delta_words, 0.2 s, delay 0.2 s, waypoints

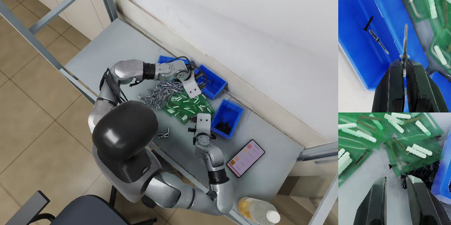R 132 834 212, 8 73 68, 100 -3 -8, 16. L 111 810 396, 44 88 15, -83 47 -30, 4. Camera 881, 0 95 30, 100 0 0

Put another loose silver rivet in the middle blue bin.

R left 12 down 8 near 16 tipaway 1 open 2 L right 26 up 8 away 22 tipaway 3 ccw 6 tipright 5 close 4
